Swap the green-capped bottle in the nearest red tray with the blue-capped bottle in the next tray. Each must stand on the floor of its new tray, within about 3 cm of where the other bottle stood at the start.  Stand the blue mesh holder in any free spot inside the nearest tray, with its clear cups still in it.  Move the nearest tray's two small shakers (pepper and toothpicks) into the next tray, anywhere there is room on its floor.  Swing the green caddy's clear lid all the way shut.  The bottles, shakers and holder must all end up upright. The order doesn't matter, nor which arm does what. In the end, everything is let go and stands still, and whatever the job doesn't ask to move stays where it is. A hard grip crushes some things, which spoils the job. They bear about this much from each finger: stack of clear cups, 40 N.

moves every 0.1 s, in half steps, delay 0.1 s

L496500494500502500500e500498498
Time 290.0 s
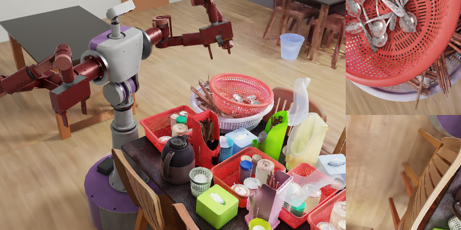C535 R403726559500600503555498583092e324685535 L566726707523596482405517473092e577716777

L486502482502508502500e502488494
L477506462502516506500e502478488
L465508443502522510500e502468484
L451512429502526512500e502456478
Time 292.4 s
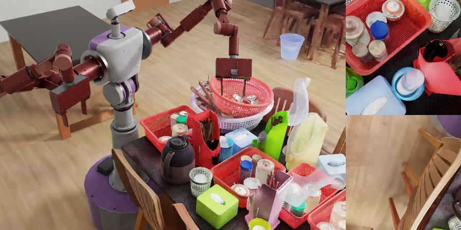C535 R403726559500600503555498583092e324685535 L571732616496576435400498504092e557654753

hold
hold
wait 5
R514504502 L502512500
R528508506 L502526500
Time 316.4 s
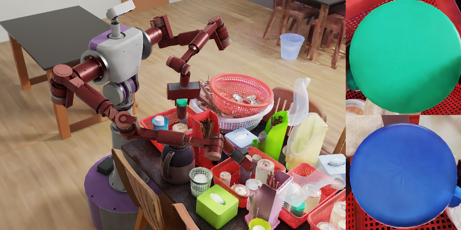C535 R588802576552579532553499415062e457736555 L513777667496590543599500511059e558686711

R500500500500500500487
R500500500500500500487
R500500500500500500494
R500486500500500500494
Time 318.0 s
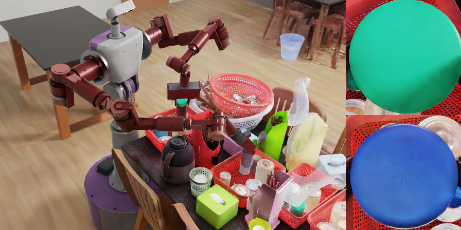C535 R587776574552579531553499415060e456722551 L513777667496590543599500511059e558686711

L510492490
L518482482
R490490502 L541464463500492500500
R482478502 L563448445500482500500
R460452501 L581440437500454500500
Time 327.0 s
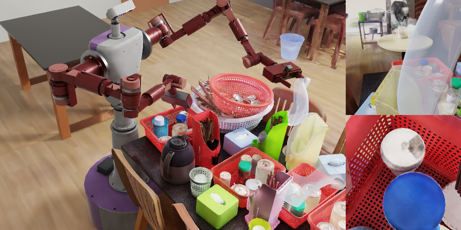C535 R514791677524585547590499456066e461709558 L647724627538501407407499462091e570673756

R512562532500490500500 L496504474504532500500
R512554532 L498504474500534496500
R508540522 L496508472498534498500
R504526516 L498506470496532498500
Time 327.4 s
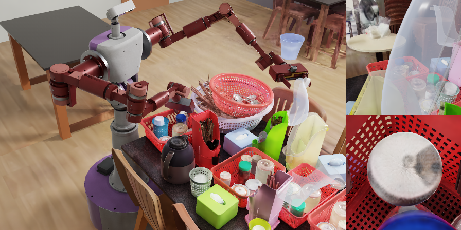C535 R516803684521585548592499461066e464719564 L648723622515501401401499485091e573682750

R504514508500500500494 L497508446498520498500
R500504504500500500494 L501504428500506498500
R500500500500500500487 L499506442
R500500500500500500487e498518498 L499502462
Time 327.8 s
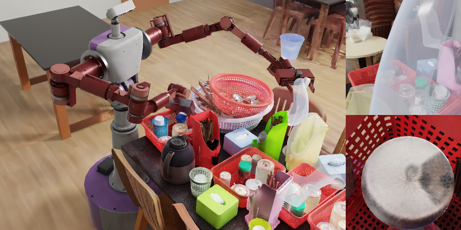C535 R517806685521585548592499461058e465721566 L648724611503500400400500497091e574693737

R500500500500500500487e498516498 L498502480
R500500500500500500487 L498502494
R500500500500500500489
R500500500500500500494
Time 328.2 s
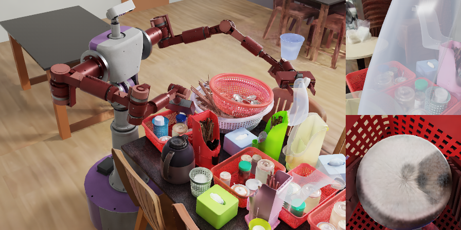C535 R517806685521585548592499461047e465722566 L648724608503500400400500497091e573695733

R500486500500500500494
R500472502500500500494
R502442506500500500504
R504418510
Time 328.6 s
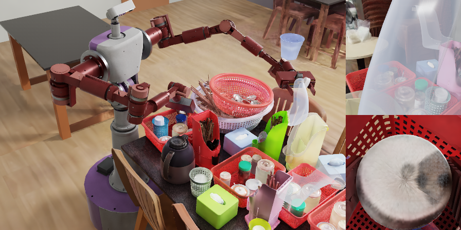C535 R517802685521585548592499461048e465720566 L648724608503500400400500497091e573695733

R502408506
R502404502
R502430500
R502456500
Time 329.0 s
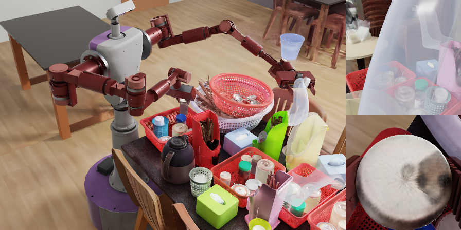C535 R517783687521585548592499461048e465711566 L648724608503500400400500497091e573695733

R500482498
R500494498
hold
hold
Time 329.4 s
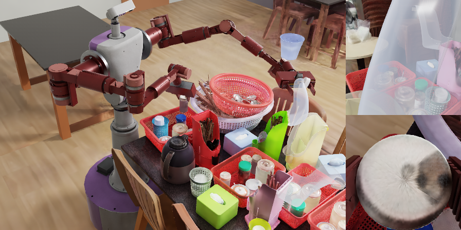C535 R517780686521585548592499461048e465708565 L648724608503500400400500497091e573695733

L492500502502502492500
L484498506502506486500
R500490492 L472498510506510474500
R500480482 L460498511509512464500
R507458460 L452498517509516456500
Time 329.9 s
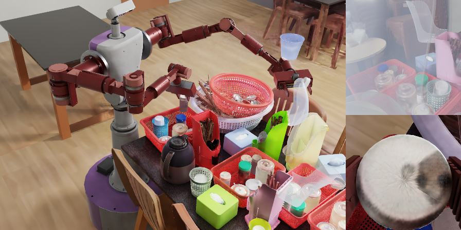C535 R517778685521585548592499461048e464707564 L642725608498504400401515503091e573692734

R511438440 L442502521509518448500
R525424426500504500500 L432512523509524440500
R539412417500506500500 L420522525509530432500
R549416417500508500500 L424530517505532432500
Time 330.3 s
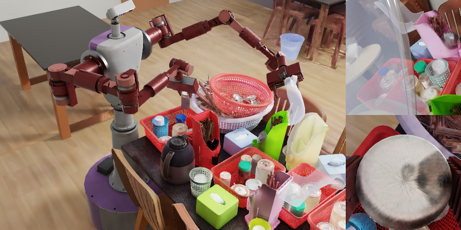C535 R519767674521585548592499460048e460703557 L631726612487513402414549517091e572684738

R557418419500512500500 L426542511503534432500
R561422421500512500500 L432554505501536434500
R565422419500514500500 L438560503497538434500
R567430417500514500500e486460496 L450564503495540434500
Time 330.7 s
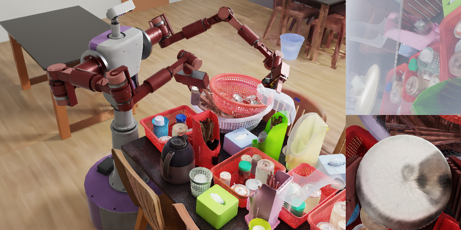C535 R533747655525585546588499452047e455695551 L613736615471527408465586537091e571681740

R569434415500514500500e488460502 L456570503493542438500
R571440409500514500500 L466572503491542440500
R573448407500514500500 L474572506489542442500
R573464401500514500500 L484566506491538450500
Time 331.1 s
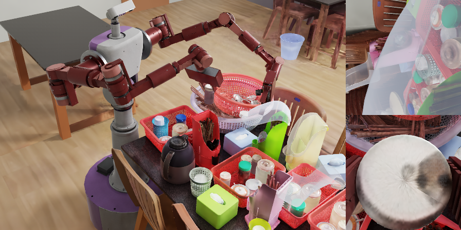C535 R547735638529585543583499445047e453689551 L605749616460537416514593535091e572686735

R570480397500514500500 L490558506491532460500
R560510393500516500500 L496550504493530466500
R552536395500514500500 L502544506494526472500
R540560397500514500500 L502542504494522478500
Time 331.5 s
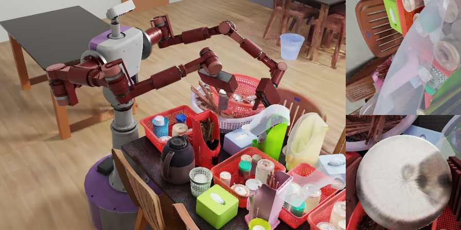C535 R561730617534585540577499436047e453688553 L603761617453546424551584519091e572696729

R529578402500514500500e488530474 L504536504494518482500
R521592408502512500500 L512510516498510490500
R515596414500512500500 L522484528
R511602420500508502500 L531468544
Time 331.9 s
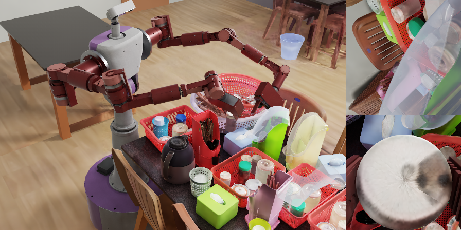C535 R569745596538585536571498429047e452695548 L604768619450550429564576509091e572704725

R509606422500506502500 L541460557
R505594436 L533468545
R503584444 L522478532
R501556460 L510490516
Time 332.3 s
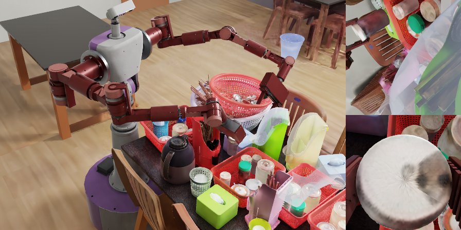C535 R571769578539585534567499426047e450707544 L611760629450550429564576509091e573703729

R500536476 L504498504
R500516490
R500504498
hold
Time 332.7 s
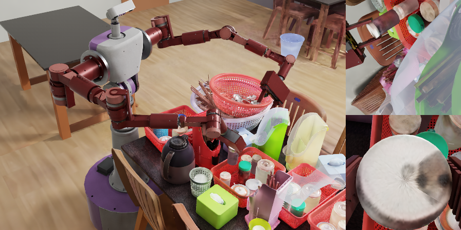C535 R571775573539586534567499426047e450711543 L612759631450550429564576508091e574703730

hold
R500514500
R498528502
R498546502
R500560502
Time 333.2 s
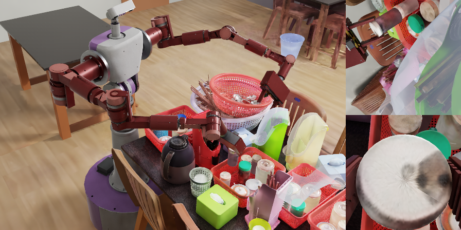C535 R572779574540585534567499426047e450713543 L612759631450550429564576509091e574703730

R500564498
R502562496
R502564498
R500562500
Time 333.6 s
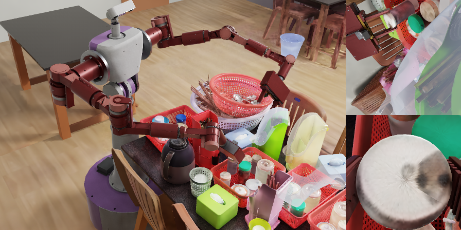C535 R572790574540585535567499426047e451719544 L612759631450550429564576509091e574703730

R500554500
R500546498
R500534498
R500524500
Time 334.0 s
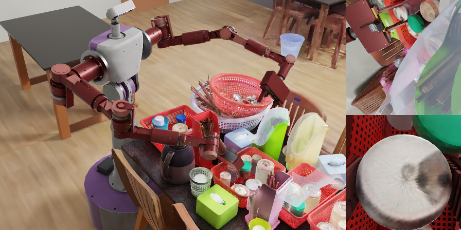C535 R572802573539585535567499426047e452725546 L612759631450550429564576509091e574703730

R500512502500500500514
R500504500500502500512
hold
hold
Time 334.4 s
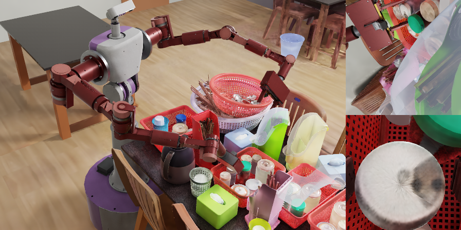C535 R572805573540585534567499425060e452726546 L612759631450550429564576509091e574703730

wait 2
R494490496
R490482492
R480460480
R472436474
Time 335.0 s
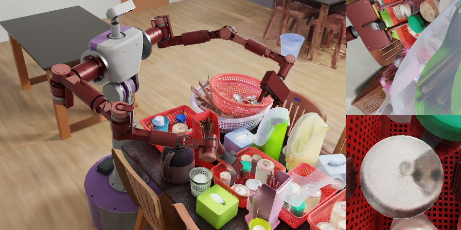C535 R571804572540585534566499425060e451726545 L612759631450550429564576509091e574703730

R466414467
R465400465
R470408470
R478422474
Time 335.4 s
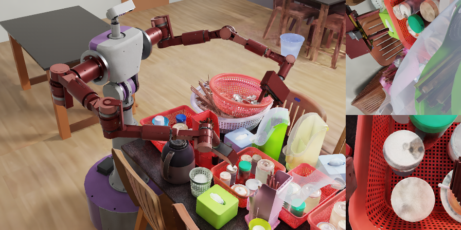C535 R564784565540585534566499425060e443716535 L612759631450550429564576509091e574703730

R486444486
R492466494
R496484496
R500494498
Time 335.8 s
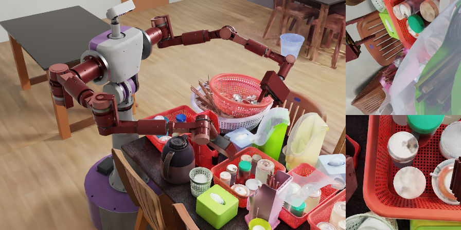C535 R561775563539585534566499425060e439710533 L612759631450550429564576509091e574703730

hold
hold
hold
hold
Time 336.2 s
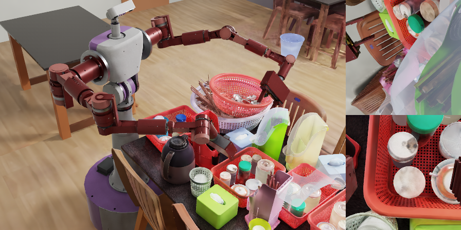C535 R560774563539585534566499425060e439710533 L612759631450550429564576509091e574703730

hold
hold
hold
hold
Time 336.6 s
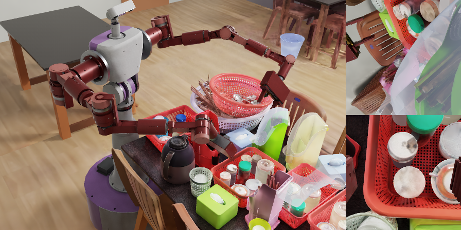C535 R560774563539585534566499425060e439710533 L612759631450550429564576509091e574703730

hold
hold
hold
hold
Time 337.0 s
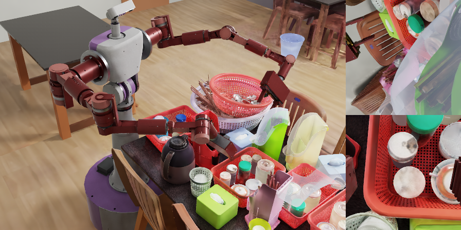C535 R560774563539585534566499425060e439710533 L612759631450550429564576509091e574703730

done
